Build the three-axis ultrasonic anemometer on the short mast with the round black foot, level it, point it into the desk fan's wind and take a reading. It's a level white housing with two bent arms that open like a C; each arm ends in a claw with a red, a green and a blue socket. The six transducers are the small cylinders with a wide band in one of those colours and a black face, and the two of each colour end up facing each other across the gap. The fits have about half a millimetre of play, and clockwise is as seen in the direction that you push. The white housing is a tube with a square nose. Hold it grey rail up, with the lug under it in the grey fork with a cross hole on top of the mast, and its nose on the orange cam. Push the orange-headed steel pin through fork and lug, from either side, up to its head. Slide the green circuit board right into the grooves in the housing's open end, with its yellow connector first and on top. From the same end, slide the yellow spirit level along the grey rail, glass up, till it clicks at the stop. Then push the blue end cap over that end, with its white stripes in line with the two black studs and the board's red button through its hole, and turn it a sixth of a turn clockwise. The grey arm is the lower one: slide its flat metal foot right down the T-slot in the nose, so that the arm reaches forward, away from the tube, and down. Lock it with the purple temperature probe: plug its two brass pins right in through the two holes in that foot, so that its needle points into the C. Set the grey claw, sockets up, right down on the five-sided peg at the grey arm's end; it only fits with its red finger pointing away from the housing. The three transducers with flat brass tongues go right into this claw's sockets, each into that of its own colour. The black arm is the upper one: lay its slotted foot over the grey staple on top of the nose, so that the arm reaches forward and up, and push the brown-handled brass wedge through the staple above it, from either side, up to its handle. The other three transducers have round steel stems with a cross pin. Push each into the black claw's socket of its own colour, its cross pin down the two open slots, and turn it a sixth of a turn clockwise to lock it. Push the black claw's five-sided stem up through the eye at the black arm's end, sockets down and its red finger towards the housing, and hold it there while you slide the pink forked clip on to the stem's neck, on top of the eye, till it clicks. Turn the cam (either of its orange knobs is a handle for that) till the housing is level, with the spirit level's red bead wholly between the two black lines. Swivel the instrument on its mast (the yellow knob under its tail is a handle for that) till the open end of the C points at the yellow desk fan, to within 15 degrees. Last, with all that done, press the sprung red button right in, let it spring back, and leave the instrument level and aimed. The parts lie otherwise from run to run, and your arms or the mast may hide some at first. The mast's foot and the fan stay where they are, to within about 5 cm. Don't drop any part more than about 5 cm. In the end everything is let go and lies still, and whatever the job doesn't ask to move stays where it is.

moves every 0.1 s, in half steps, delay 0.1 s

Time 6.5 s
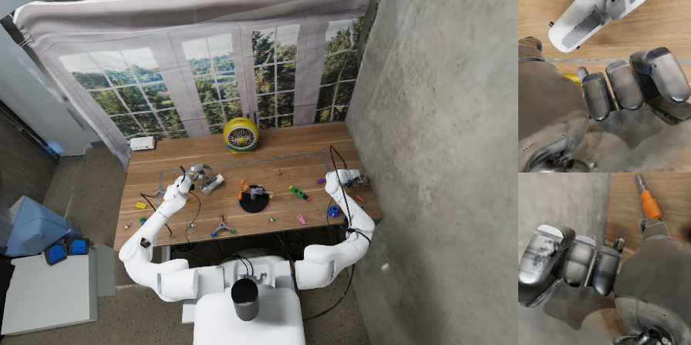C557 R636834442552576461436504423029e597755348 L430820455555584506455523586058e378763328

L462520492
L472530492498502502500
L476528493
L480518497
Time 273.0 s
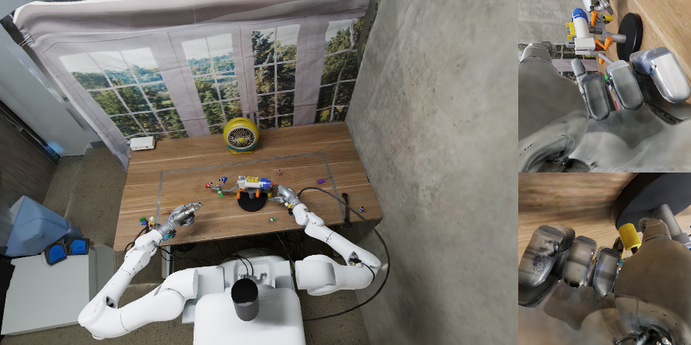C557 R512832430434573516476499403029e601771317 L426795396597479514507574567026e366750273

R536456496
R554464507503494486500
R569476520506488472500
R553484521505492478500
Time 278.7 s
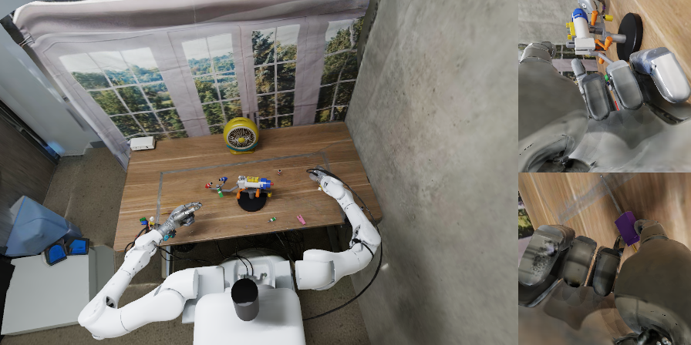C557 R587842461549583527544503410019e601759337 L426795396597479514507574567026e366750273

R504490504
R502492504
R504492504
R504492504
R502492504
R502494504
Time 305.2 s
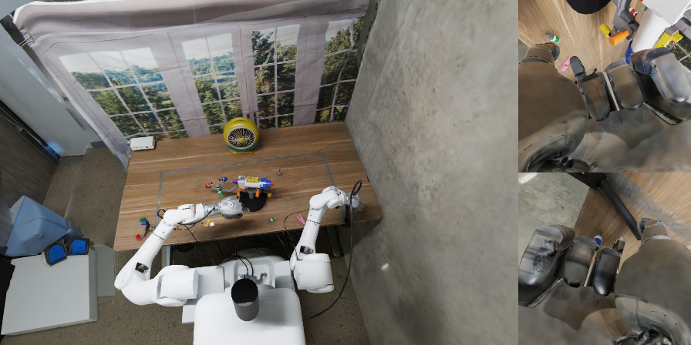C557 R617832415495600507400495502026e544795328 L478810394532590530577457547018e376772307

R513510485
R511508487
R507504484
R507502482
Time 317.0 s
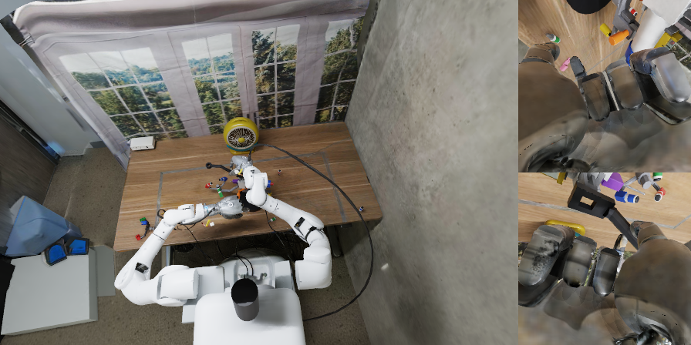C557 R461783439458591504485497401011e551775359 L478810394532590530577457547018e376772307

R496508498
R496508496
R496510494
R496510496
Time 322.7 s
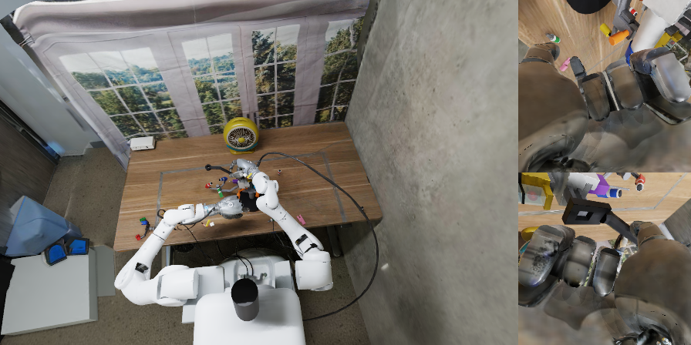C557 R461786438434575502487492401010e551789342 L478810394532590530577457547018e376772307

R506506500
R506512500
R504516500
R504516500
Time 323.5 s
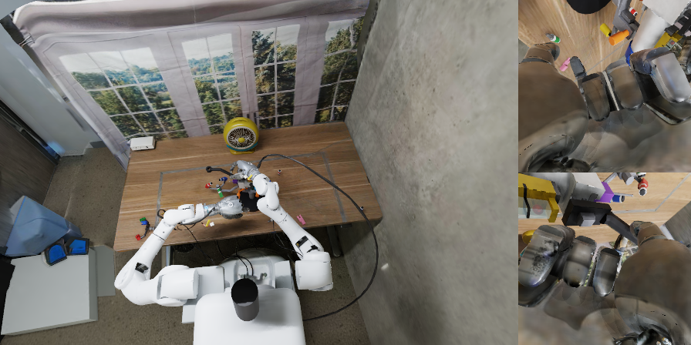C557 R461790438434575502487492401010e551790340 L478810394532590530577457547018e376772307

R502508500
R502506500
R502506500
R504506500
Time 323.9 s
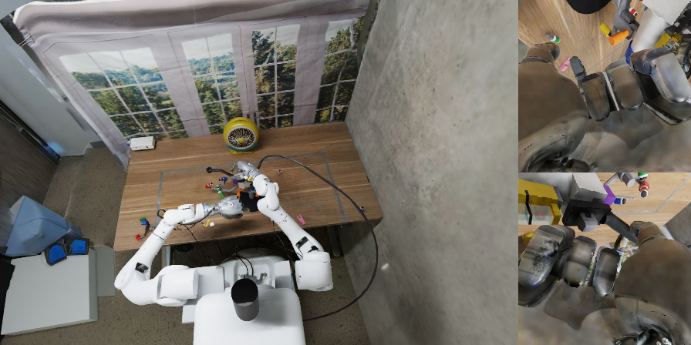C557 R461791438434575502487492401010e551790339 L478810394532590530577457547018e376772307

R504508500
R504510500
R504510500
R500500500
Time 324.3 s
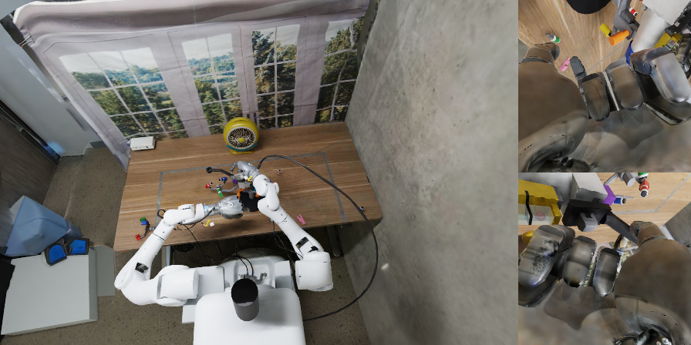C557 R461791438434575503487492401010e552790339 L478810394532590530577457547018e376772307

hold
hold
hold
hold
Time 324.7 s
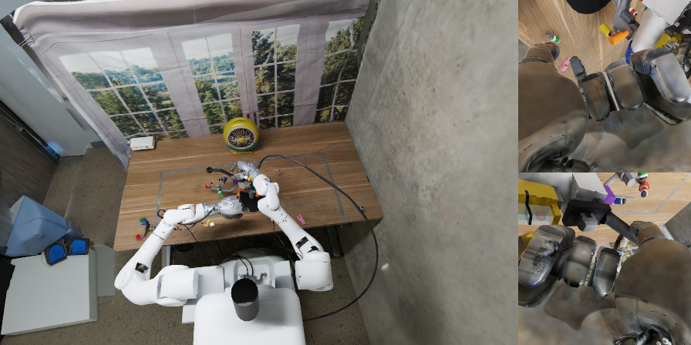C557 R461791438434575502487491401010e551790339 L478810394532590530577457547018e376772307

R502500502502500504492
R502500502503500510492
R504500500502500508492
R500500500500500500492
R500500500500500500492
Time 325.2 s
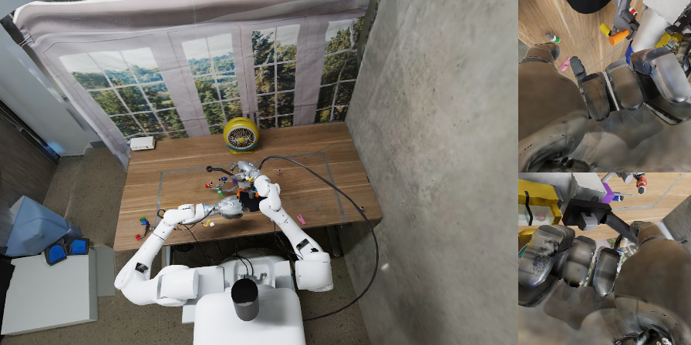C557 R461790438431573503488493401010e552792337 L478810394532590530577457547018e376772307

hold
hold
hold
hold
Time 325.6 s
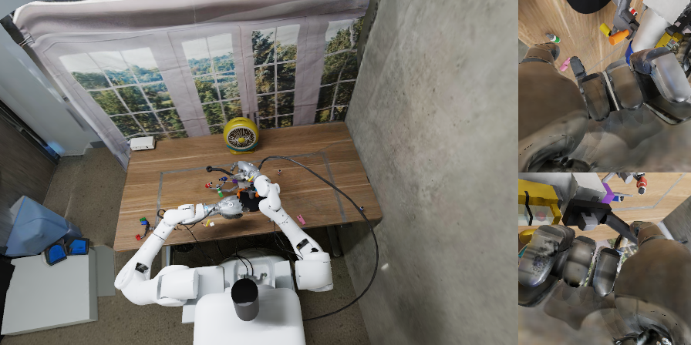C557 R461790438431573503488493401010e552791337 L478810394532590530577457547018e376772307

R500500502498500504492
R502500504496500506492
R504502502
R504502500
R504504498
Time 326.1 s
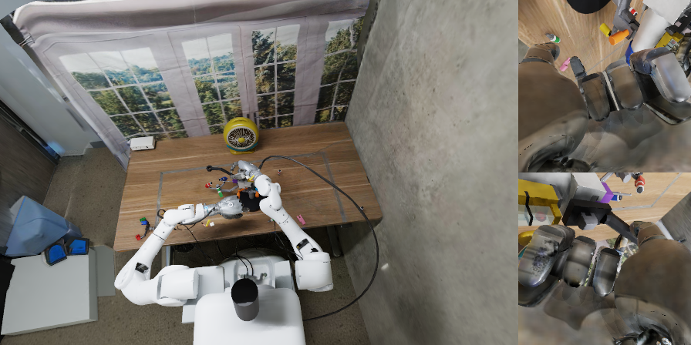C557 R461789438430571502488491401010e551792337 L478810394532590530577457547018e376772307

R502504496
R500506498
R498506500
R500508502
R502508504
R504510502
R500500500
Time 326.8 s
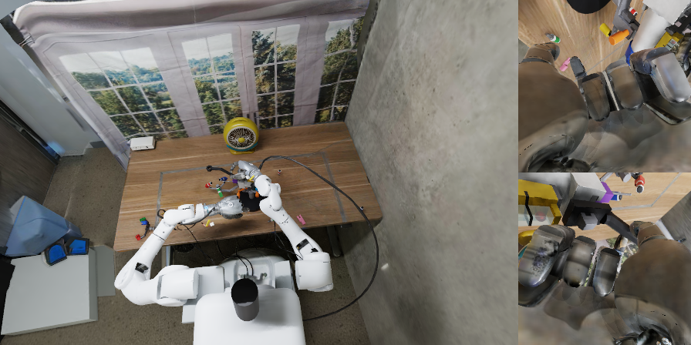C557 R461789439430571503488492401010e551792336 L478810394532590530577457547018e376772307

hold
hold
hold
hold
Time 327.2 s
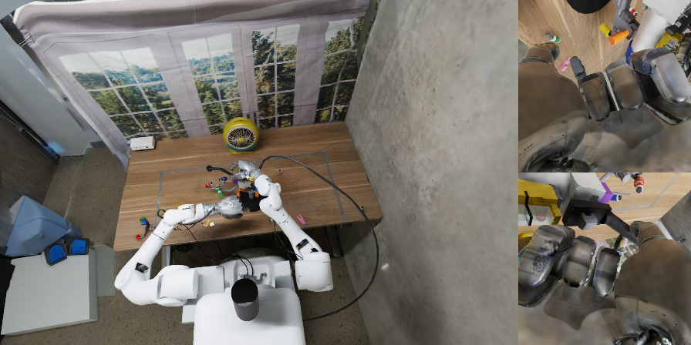C557 R461789439430571502488491401010e551792337 L478810394532590530577457547018e376772307

R500502502
R500502504
R502502502
R500500500
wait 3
R500500502
R500502504
R502502502
R504502502
R504502498
R502502496
R498502498
R496504500
R498504502
R500506504
R504508502
R500500500
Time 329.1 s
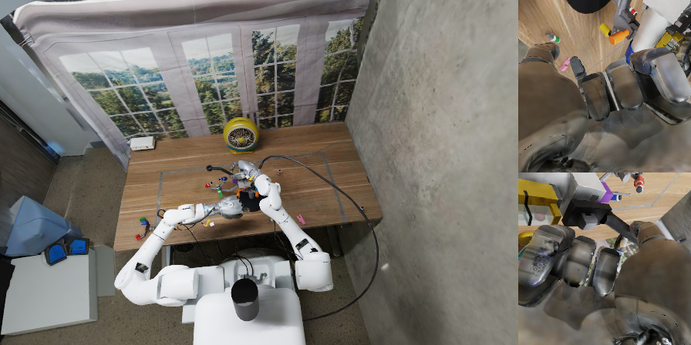C557 R461789439430571502488491401010e551792337 L478810394532590530577457547018e376772307

R500500500
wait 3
R502502502
R500502504500500504492
R504502504
R500500500500500500492
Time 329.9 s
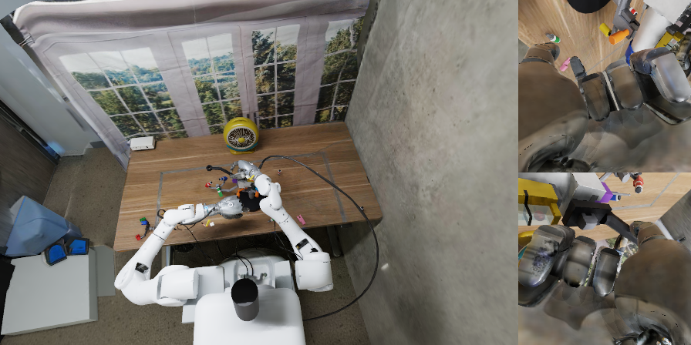C557 R461789439429570502488491401010e551792337 L478810394532590530577457547018e376772307

hold
hold
hold
hold
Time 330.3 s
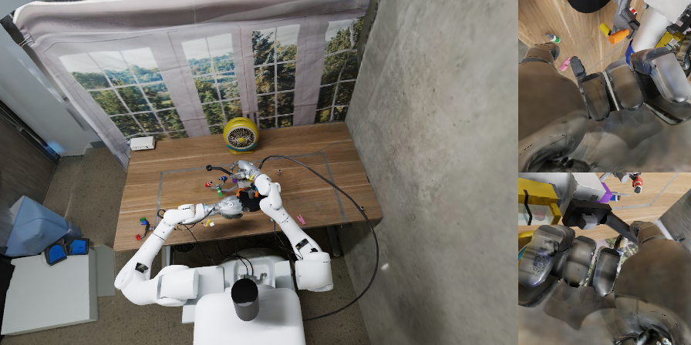C557 R461789439429570502488491401010e551792337 L478810394532590530577457547018e376772307

R500500502500500502492
R500500506498500504492
R502500504
R500500500500500500492
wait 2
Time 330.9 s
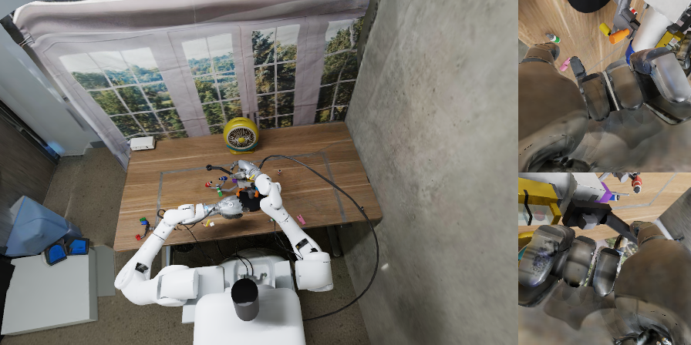C557 R461789439428570501488490401010e551792337 L478810394532590530577457547018e376772307

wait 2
R500500502498500502492
R500500506
R502500504
R500500500
hold
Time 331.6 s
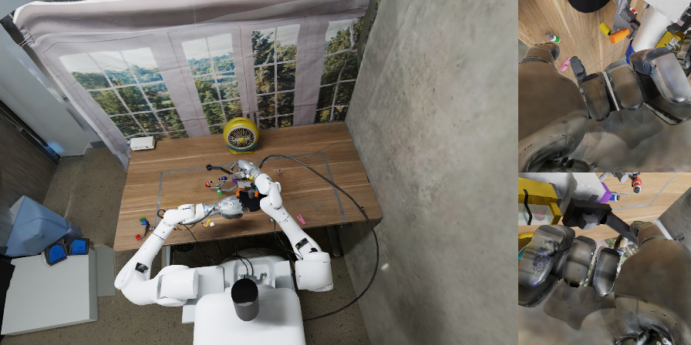C557 R461789439428570501488489401010e551791338 L478810394532590530577457547018e376772307

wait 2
R500502500498500492492
R498506498497500484492
R498504498499498480492
R498498500499498480492
R500496502499498480492
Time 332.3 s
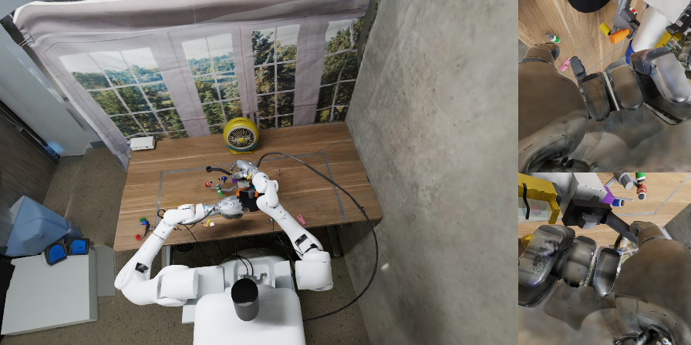C557 R460790439436576499488489401010e551788342 L478810394532590530577457547018e376772307

R500496504499498480492
R500496504499496480492
R500496504499496480492
R500496504499498482492
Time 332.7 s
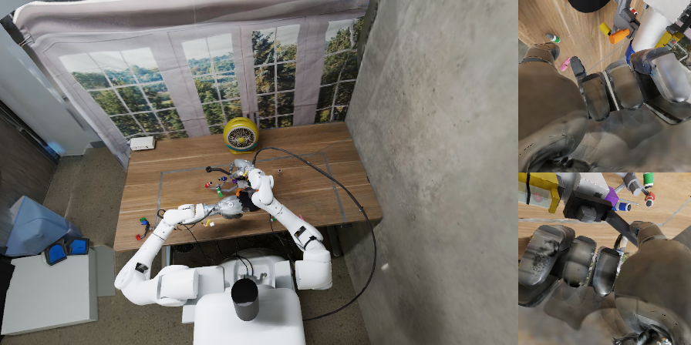C557 R460790439447584497488488401010e551783350 L478810394532590530577457547018e376772307

R500496502499498484492
R500496502501498490492
R500496502
hold
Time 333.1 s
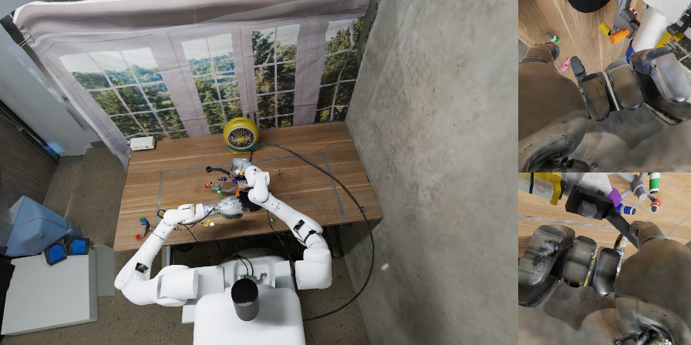C557 R460790439454589495488489401010e550778356 L478810394532590530577457547018e376772307

hold
hold
R502496500504500506492
R504496498505500512492
R504496498503500514492
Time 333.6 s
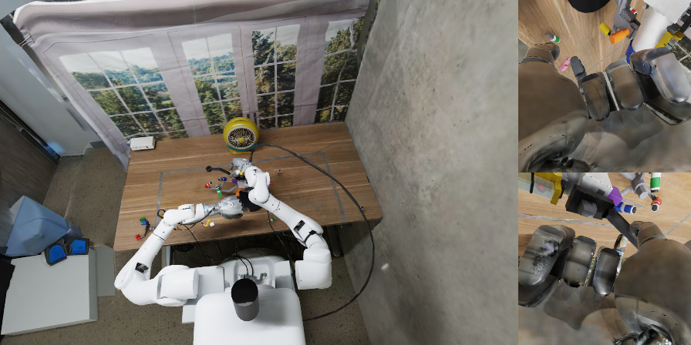C557 R460790439453588497488490401010e551779355 L478810394532590530577457547018e376772307

R504498498501502512492
R504500500500502508492
R502502500
R502502500
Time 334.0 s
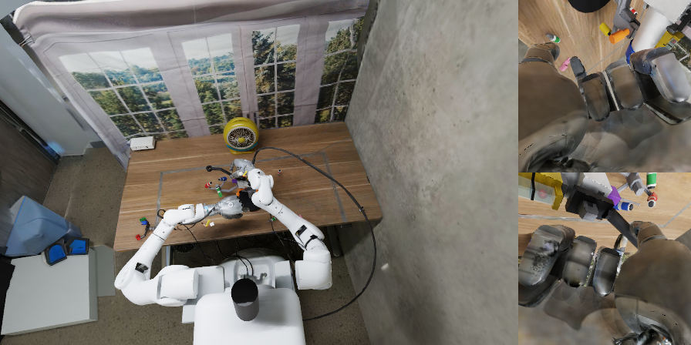C557 R461790439447585498488491401010e552782350 L478810394532590530577457547018e376772307

R502502500
R502502502
R504500502
R504502502
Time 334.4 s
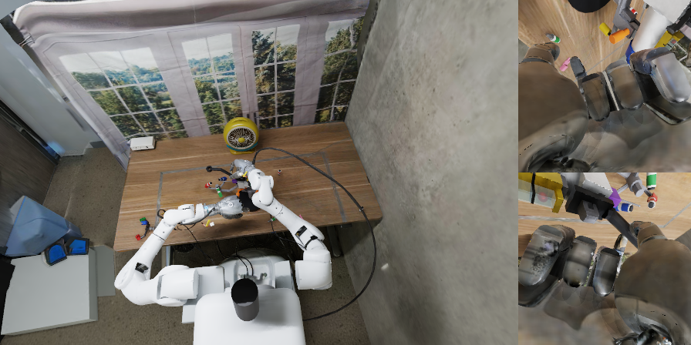C557 R461791439447585498488491401010e552783350 L478810394532590530577457547018e376772307

R502502502500500500492
R502504502
R502504502500500498492
R502504502
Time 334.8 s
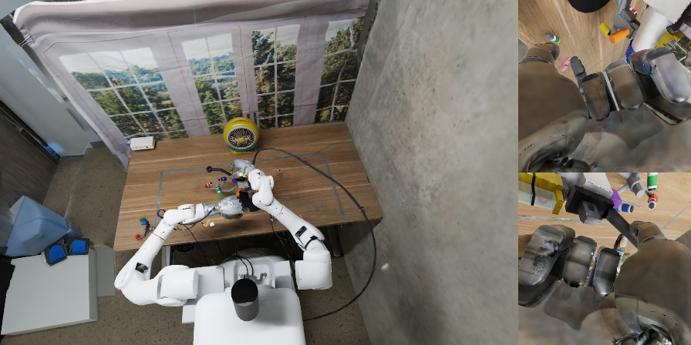C557 R461791439447585498489491401010e552783350 L478810394532590530577457547018e376772307

R502504500
R500504500
R500504500
R502504500
R502504500
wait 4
R502502500500500498514
R500502500500500498512
R500502500500500500510
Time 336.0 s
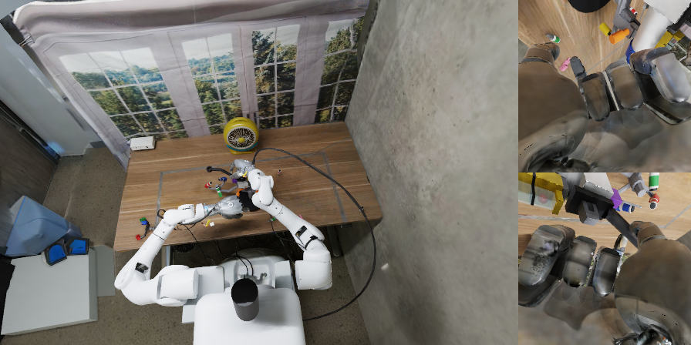C557 R461792439448586499488491401013e552783350 L478810394532590530577457547018e376772307

R496498498
R496496498
R498494500
R504486500 L472486506500490508508
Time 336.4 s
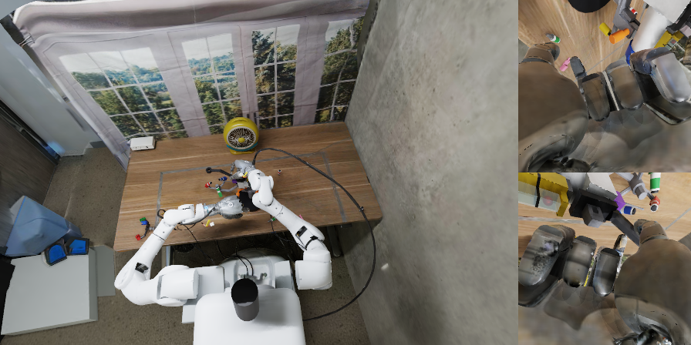C557 R461792439448586498488491401017e552783350 L478810394532590530577457547018e376771306

R510478501 L445474513499480516508
R514474503 L439472514501480516505
R520468505 L439476510499478516500
R524462505 L435478510499476518500
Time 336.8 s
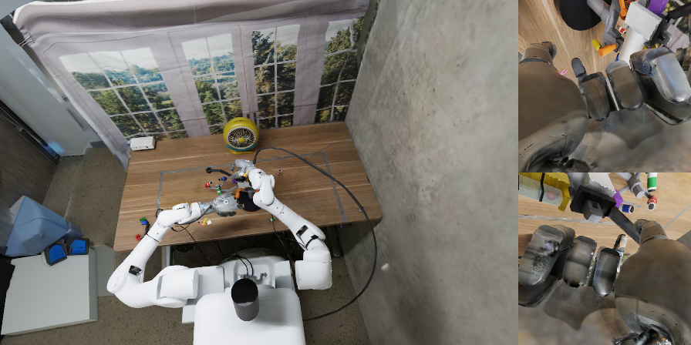C557 R462789438448586497489491401017e553782351 L469806396521592532574464556025e372767303

R524464507 L443480509501480518500
R541462511502496504500 L441484508499480518500
R560462510502490508500 L435484512499476518500
R565466514502492508500 L443484513501478514500
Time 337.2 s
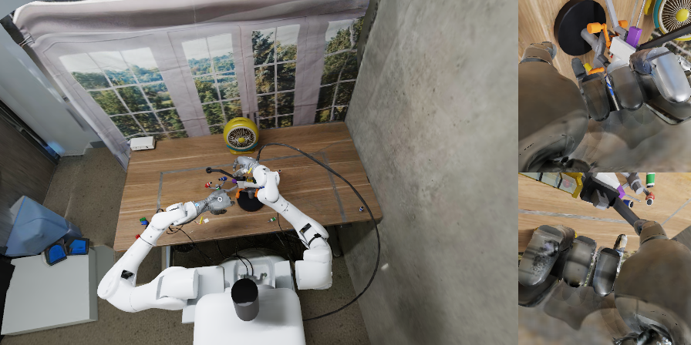C557 R467783438447585496493490401017e557781351 L457802399504594533568473568025e368761298

R569478514501490512500 L443488509499480514500
R572484510501482514500e562502470 L435492510497476518500
R569490516501488512500e556498475 L443492513499480516500
R571498518501490510500 L447496511499480514500
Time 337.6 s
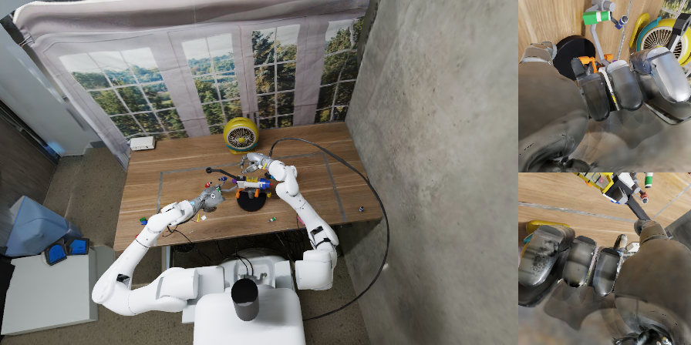C557 R478778439441580490505491401017e567781347 L445800401488594532559481578025e367758294

R563502512501484512500 L437502512499476518500
R559506514501488510500 L445502511499478514500
R561504516501490512500 L447506509499480514500
R561500512501484514500 L437512512499476516500
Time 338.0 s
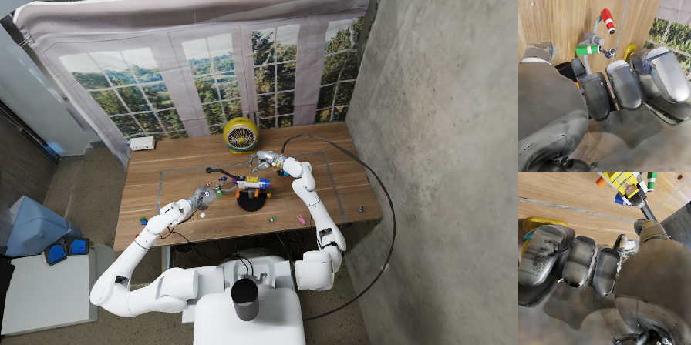C557 R488778440436575483517493402017e574780344 L434800404474592528548487587025e366757293

R561502514501488512500 L443512511499480514500
R539500512500496506500 L447518509497480512500
R516500505 L439526510497478514500
R504498502 L441526510497478514500
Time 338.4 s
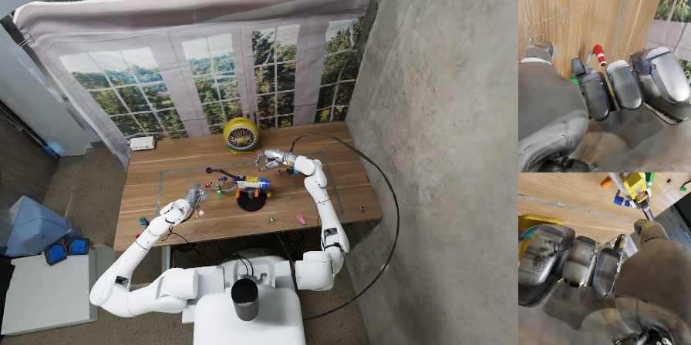C557 R496779442433571479525494403017e577779343 L422803406461589523535492593025e366757293

R504496502 L441532510497478514500
R502496502 L441536510499478514500e508518504
R502496502 L439542510499478512500e510520505
R502498502 L466530506498486506500
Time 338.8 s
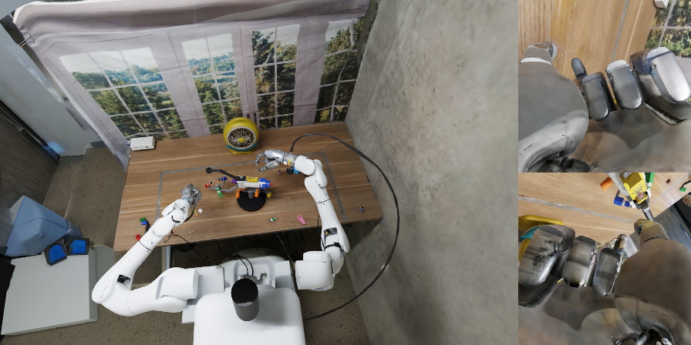C557 R496779442433571479525494403017e577779343 L409809409449584515521495598025e367758294

L464532506498488506500
L453536509500484508500
Re510494499 L441548508497480510500
Re510494499 L464536504498486506500
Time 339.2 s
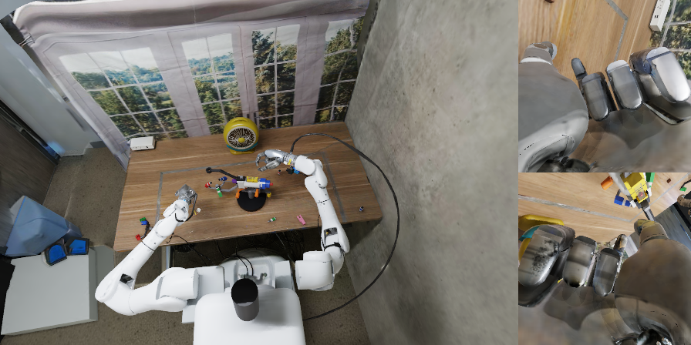C557 R497778442433571479524495403017e577779343 L400815411443581509510496599025e368761295

L466538506498486506500
R494504496 L455544509500484508500
R496502498 L447556509500482508500
L466540504498488504500
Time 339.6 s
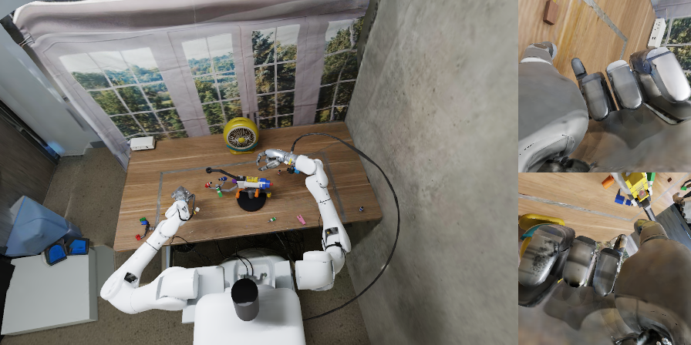C557 R497778442433571479524495403017e578778343 L391823412438578502499496600025e370765296

L472538502498490504500
L468534506500490506500
L470538504500490504500
L476532503500492502500
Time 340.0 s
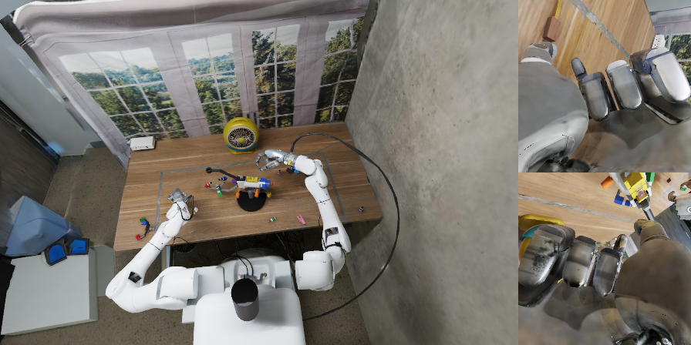C557 R497778442433571479524494403017e578778343 L384830413435576497492497600025e373768297

L480524503500494502500
L484520503500494502500
L488514503
L492512502
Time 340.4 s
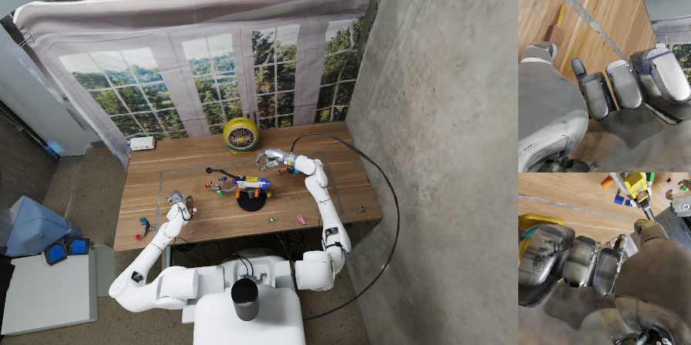C557 R497778442433571479524494403017e578778343 L380835414434575494488497599025e374771298

L492512502
L492516500
L492516498
L494514498
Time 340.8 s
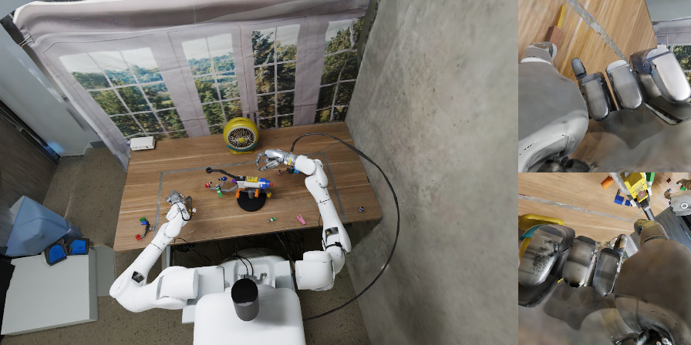C557 R497778442433571479524494403017e578778343 L379837414434575495488496599025e375771298

L496508498
L498504498
hold
hold
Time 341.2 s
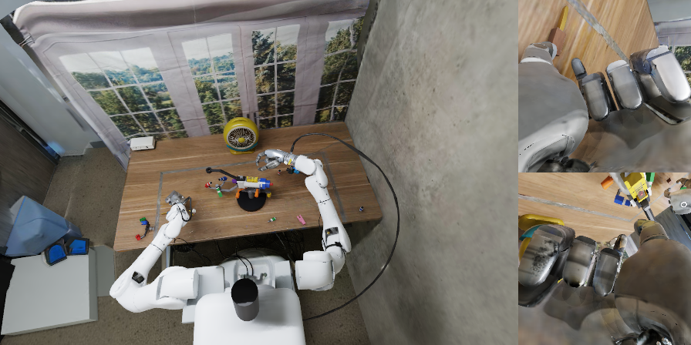C557 R497778442433571479524494403017e578778343 L379838414434575494488497599025e375772298

hold
L492516500496498506500
L488530501494496508500
L492534502492496506500
L496522502496496504500
L494514502
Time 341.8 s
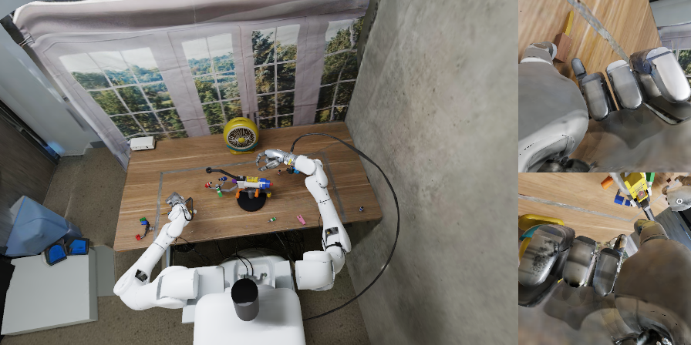C557 R497778442433571479524494403017e578778343 L376843414431572490485500599025e377774300

L494514500
L492514500
L492516498
L496512498
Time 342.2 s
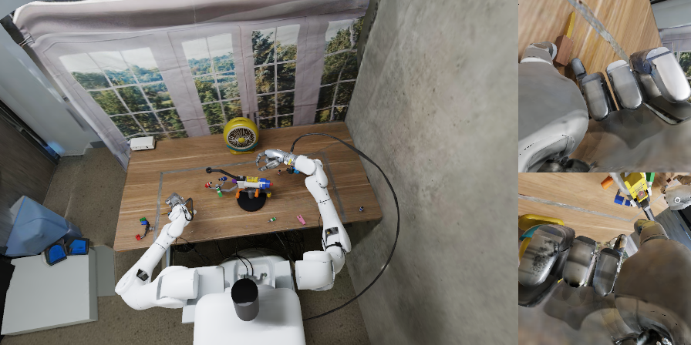C557 R497778442433571479524494403017e578778343 L375845414431571490485499599025e377774301

L496512498498500500496
L496512500
L496508500500500500476
L500504500500500500477
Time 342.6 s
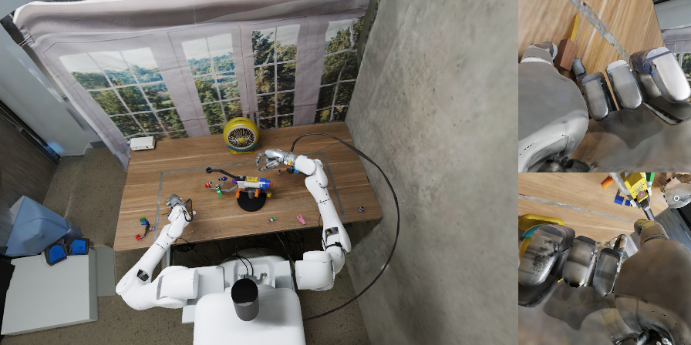C557 R497778442433571479524494403017e578778343 L374847414431571489484500599019e378775300

L500502500500500500489
L500502500500500500489
L500500500500500500489
L502500498
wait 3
L500488500
L500476500
L498462502
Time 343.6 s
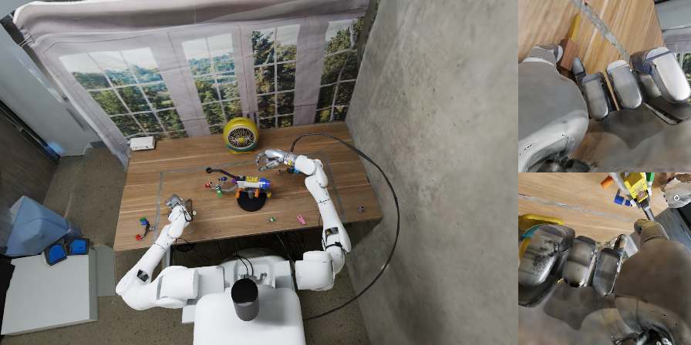C557 R497778442433571479524494403018e578778343 L374847413431571489484500599013e377774300

L498452504
L528436502502518500490
L558424502504534500490
L570420498504542500490
